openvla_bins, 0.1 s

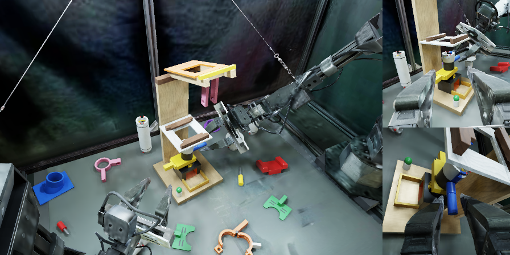R 30 48 734, -87 49 9, -46 -86 20, 22. L -72 129 575, 38 -73 57, 92 26 -28, 45. Camera 633, 1 -74 -67

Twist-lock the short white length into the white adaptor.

128 128 128 128 128 128 98 128 128 128 128 128 128 167
